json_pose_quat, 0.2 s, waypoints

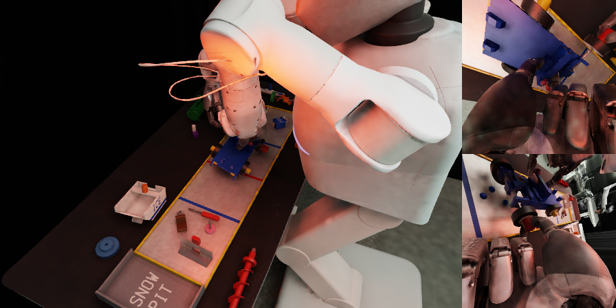R 440 -124 99, -72 53 -44, -32 31 90, 18, tips -49 -80 195, -48 -107 196, -28 -77 96, -8 -81 90, 9 -89 81. L 341 -45 99, 56 -13 -82, -25 -97 -2, 25, tips -52 76 194, -50 110 195, -29 79 95, -10 81 92, 9 87 82. Camera 94 682 765, 27 -68 -68, -93 -36 0
{"right": {"position": [0.440, -0.124, 0.099], "rotation": [0.253, 0.359, -0.768, -0.466], "gripper": 0.018, "thumb": [-0.049, -0.080, 0.195], "index": [-0.048, -0.107, 0.196], "middle": [-0.028, -0.077, 0.096], "ring": [-0.008, -0.081, 0.090], "little": [0.009, -0.089, 0.081]}, "left": {"position": [0.341, -0.045, 0.099], "rotation": [0.030, 0.946, -0.124, 0.298], "gripper": 0.025, "thumb": [-0.052, 0.076, 0.194], "index": [-0.050, 0.110, 0.195], "middle": [-0.029, 0.079, 0.095], "ring": [-0.010, 0.081, 0.092], "little": [0.009, 0.087, 0.082]}}

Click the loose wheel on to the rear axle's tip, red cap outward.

{"right": {"position": [0.437, -0.124, 0.098], "rotation": [0.251, 0.360, -0.768, -0.466], "gripper": 0.000}, "left": {"gripper": 0.000, "thumb": [-0.052, 0.076, 0.195], "little": [0.009, 0.088, 0.082]}}
